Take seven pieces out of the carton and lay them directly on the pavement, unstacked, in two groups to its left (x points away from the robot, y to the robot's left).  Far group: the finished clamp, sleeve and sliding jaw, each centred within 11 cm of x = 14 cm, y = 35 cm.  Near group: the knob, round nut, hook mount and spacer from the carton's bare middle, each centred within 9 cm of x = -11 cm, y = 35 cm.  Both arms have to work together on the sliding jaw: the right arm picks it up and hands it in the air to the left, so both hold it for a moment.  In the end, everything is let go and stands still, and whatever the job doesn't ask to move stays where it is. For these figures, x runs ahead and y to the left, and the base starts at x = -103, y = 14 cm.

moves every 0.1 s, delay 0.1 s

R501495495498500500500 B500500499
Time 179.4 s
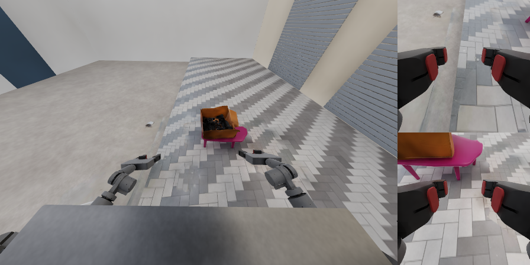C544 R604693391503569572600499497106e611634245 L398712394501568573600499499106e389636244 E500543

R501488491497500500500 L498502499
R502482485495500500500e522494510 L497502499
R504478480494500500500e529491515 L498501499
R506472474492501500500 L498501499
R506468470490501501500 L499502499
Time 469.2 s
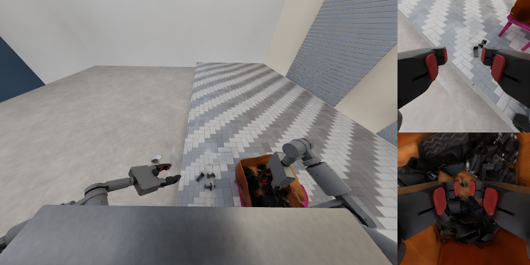C544 R625714326499600498480497402045e637623264 L457704345557566549566500425106e349623238 E500543

hold
R500500500500500500509
hold
hold
R500500500500500500513
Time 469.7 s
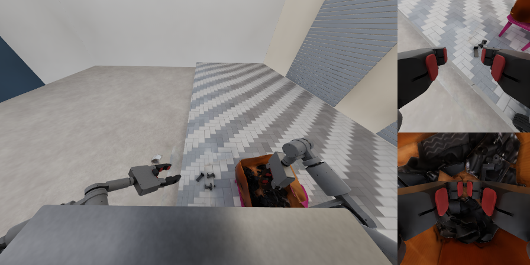C544 R625714326499600498480497402035e637623264 L457704345557566549566500425106e349623238 E500543

hold
R500500500500500500505
R500500499500500500511
hold
R500501500500500500508
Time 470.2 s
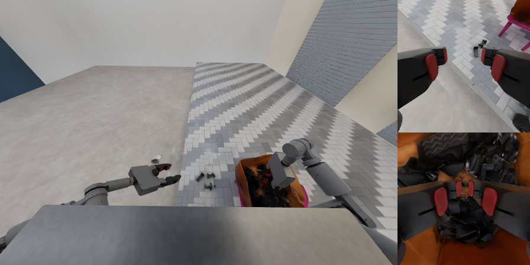C544 R625715326499600497480497402039e637623264 L457704345557566549566500425106e349623238 E500543

hold
hold
R500500500500500500511
R500500500
R501500499500500500495
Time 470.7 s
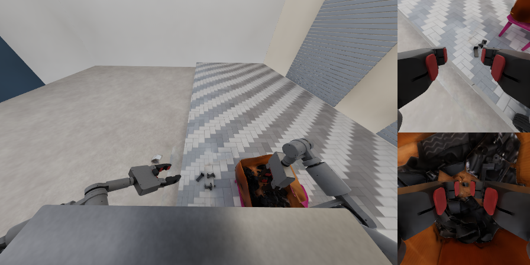C544 R625715326499600498480498402037e637623264 L457704345557566549566500425106e349623238 E500543

R500500500500500500495
R500501500500500500495
R500502500500500500495
R500502500500500500495
R500503500500500500495
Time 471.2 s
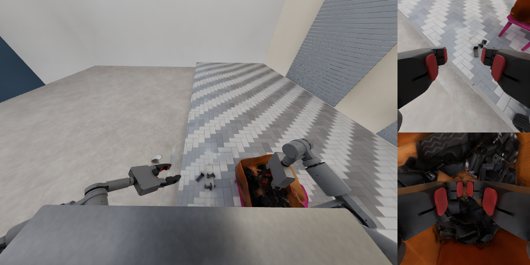C544 R625715325499600497480497402017e637623264 L457704345557566549566500425106e349623238 E500543

R500503501500500500495
R500503501500500500495
R499502500
R499502500
hold
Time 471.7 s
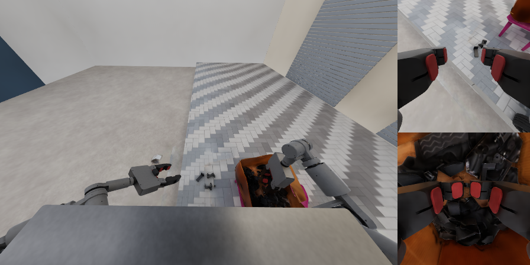C544 R625716325499600497479497402003e637623263 L457704345557566549566500425106e349623238 E500543

R500501500500500500509
R500499499
R500497500
R500496500
R500494500
R500491500
R500488500
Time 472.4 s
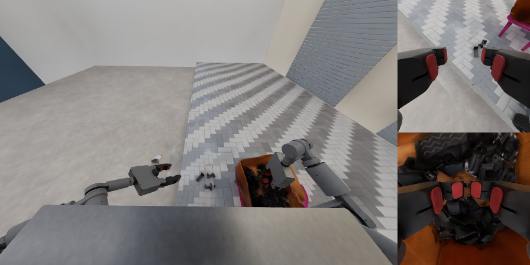C544 R625715325499600497480497402003e637623264 L457704345557566549566500425106e349623238 E500543

R500486500
R500485500
R500491501
R500497501
hold
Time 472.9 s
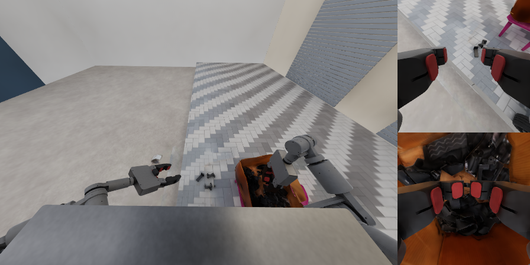C544 R624709325499600497480497402003e637622266 L457704345557566549566500425106e349623238 E500543

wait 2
R498494502500499500500
R495488503
R492479506501498500500
R489472508501497500500
R486464511501496499500
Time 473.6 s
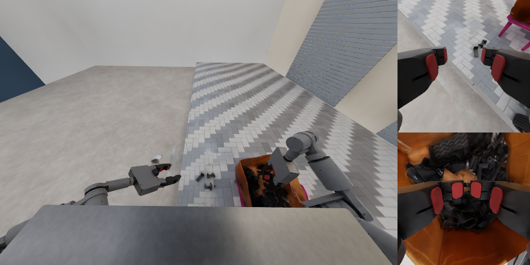C544 R622702327499600498482497402003e636620270 L457704345557566549566500425106e349623238 E500543

R484459512501496500500
R481451515501495500500
R479446516501495500500
R468447516501494500500
R461452514501494500500
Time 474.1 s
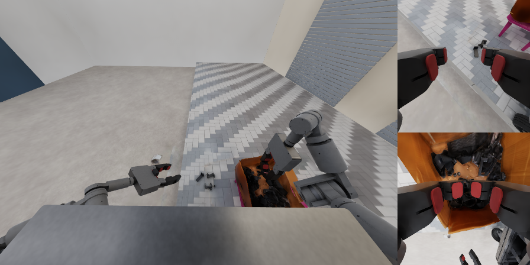C544 R612678334500600499490499401003e629611284 L457704345557566549566500425106e349623238 E500543

R449464511501496500500
R442476507
R437488504e463486516
R436496501e464489511
R435503499
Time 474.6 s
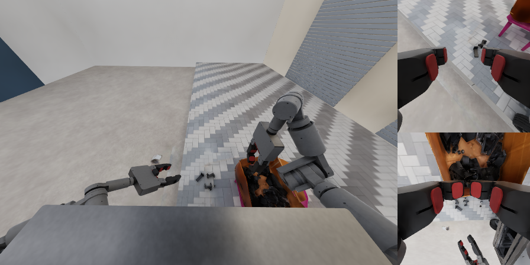C544 R584665339500600500494500400003e611601297 L457704345557566549566500425106e349623238 E500543

R435506498
R437515494
R440522490
R448533485499500500500
R453541483498500500500e479509490
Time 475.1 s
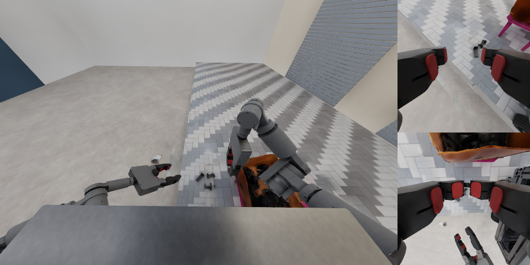C544 R555671336500600500495500400003e593600297 L457704345557566549566500425106e349623238 E500543

R463548479496500500500e487513488
R470552477496500500500
R475555476497500500500
R477556476497500500500
R480557476497500500500
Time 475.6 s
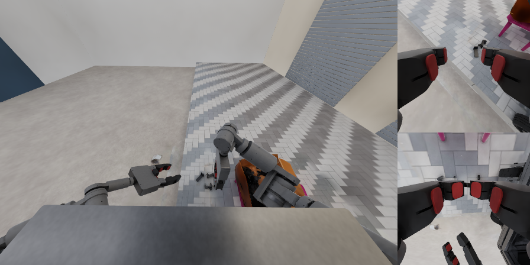C544 R535698325500600494494494400003e583609289 L457704345557566549566500425106e349623238 E500543

R480557476497500500500e494511487
R482558477e494509489
R484558479498500501500
R490558482
R494556484
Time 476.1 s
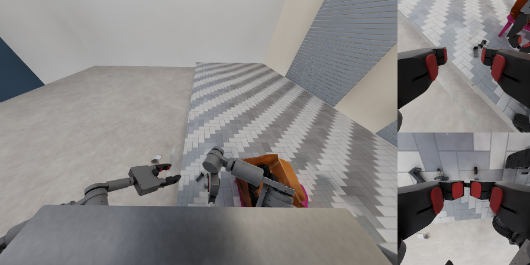C544 R526729314499599490493490401003e578615281 L457704345557566549566500425106e349623238 E500543

R497550488
R499544493
R499535496
R498528498
R498519500
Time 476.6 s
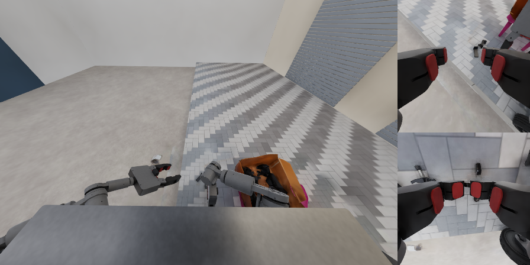C544 R526752309500599490494490401003e571616276 L457704345557566549566500425106e349623238 E500543

R499513501
R499506501
hold
hold
hold
